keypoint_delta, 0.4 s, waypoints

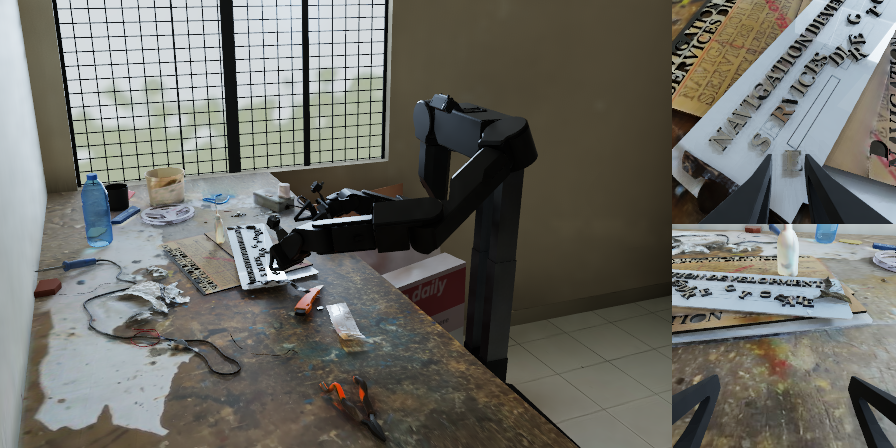R -106 734 2013, -87 37 -32, -34 -1 94, 99. L -161 729 1669, -51 70 50, 67 -4 74, 25. Camera 777, 0 34 94, 100 0 0

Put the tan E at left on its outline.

L501507507504501502498501496
